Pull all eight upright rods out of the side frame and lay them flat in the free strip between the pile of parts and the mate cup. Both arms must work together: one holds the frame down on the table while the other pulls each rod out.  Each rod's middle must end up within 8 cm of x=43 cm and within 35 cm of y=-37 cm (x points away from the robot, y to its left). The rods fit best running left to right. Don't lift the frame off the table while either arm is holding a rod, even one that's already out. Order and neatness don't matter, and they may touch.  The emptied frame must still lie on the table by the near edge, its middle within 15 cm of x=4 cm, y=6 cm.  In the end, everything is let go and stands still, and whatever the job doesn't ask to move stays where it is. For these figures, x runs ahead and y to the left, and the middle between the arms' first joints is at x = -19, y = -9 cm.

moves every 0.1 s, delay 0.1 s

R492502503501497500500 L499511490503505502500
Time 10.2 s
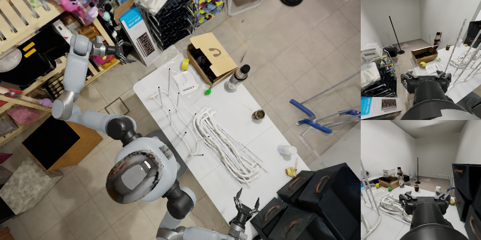C582 R603765188548527584587500450102e483776130 L436763390581556518521502402102e352736291

R484504505501494501500 L498522479505509505500
R487505503501496501500e488483486 L499519482503506504500e494486490
R487505504501496501500e486479484 L501517481503507504490e493482490
R482509505501494502500 L500523476505510506490
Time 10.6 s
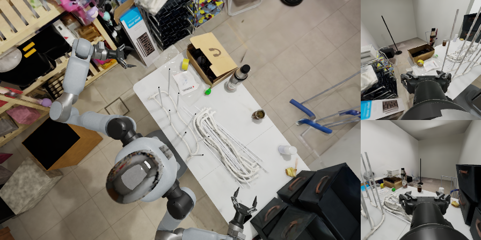C582 R598766190542525587590501456102e481773128 L436770383579559513510509401100e351734288

R481507506502494501500 L501525474505510506493
R481507506502494501493e490484490 L503523472505510505487
R479507507502493501493e490479485 L504523470506511505488e494481487
R479510506500493502494 L504522471505511506491e494477488
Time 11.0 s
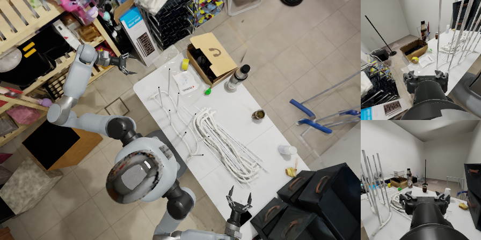C582 R590768193533522592594502465097e477768124 L436780372576564507494519402083e350731283

R479508507501493502492 L504522469505510507484
R479506508502493501494 L506521470506510506486
R480506507502493501500e495478485 L507520469505511505491
R480507507502493501492e496472481 L508519470505511505485e497487492
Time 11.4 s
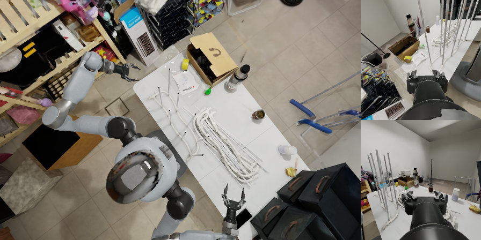C582 R581769196524520595597503475090e475764122 L438789360571571502477525406069e348725278

R478510507501492502492 L508519469505511505487e497486491
R478508507502493502494 L508519468505511506491
R480506507502493501491e500480488 L510518469506510505487
R479506507502493501492e501474484 L511518468506511505489
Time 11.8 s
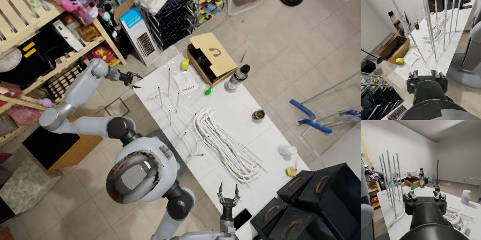C582 R573772199513517598599505486081e474757117 L440797349564576498462530413053e347722275

R479509507500493502495 L511517469505511505492
R479508508501493502491 L512516469505511505493e500505493
R478506509502492501492e506481488 L512517468505511505494e501507492
R479506508502493501494e509475485 L515515469505510504500
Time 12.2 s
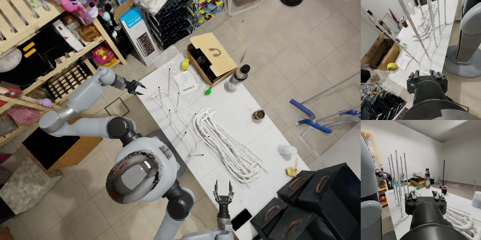C582 R564774202503515599600506496070e475750113 L444805337557582495446533422042e347722272

R479508508501493502491 L516515470506510505500
R479507509501492501492 L516516469506511505500
R479506509502492501495e512482489 L516515469505511505500
R480505509502493501492e515477486 L516516470504511505500
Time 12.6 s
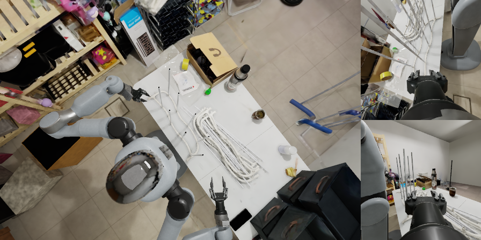C582 R556776206492512599600507507061e478745109 L449812326550587495433535434041e347723272

R478508509501493502493 L518516470505511505500e501505513
R479506509502493501495 L517516470505511505500e502506515
R479505510502492501494e518485491 L521514472505511504500
R480505511502492501494e523480488 L522516473505511505500
